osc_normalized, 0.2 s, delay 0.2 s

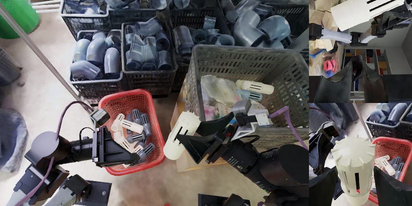R 187 -54 695, 58 81 -8, 73 -56 -40, 57. L 117 87 638, 26 -97 -1, 2 0 100, 15. Camera 55 25 1082, 46 3 -89, 11 -99 2

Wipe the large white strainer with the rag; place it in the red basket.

[-0.071, 0.072, -0.076, -0.048, -0.105, 0.073, 0.64, 0.000, 0.000, 0.000, 0.000, 0.000, 0.000, 1.00]
